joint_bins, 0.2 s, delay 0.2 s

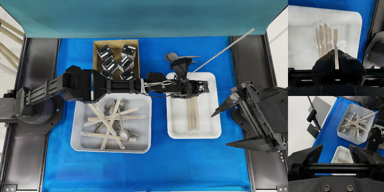R joints 20 -37 21 2 60 -2, -114 -186 373, -27 68 -69, 93 38 1, 70. L joints 4 53 -38 10 41 -95, 75 -211 49, 16 -55 -82, 1 -83 56, 7. Camera -157 6 832, 26 1 -96, 0 -100 -1

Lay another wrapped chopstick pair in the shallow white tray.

128 128 128 128 128 128 253 128 128 128 126 128 129 93
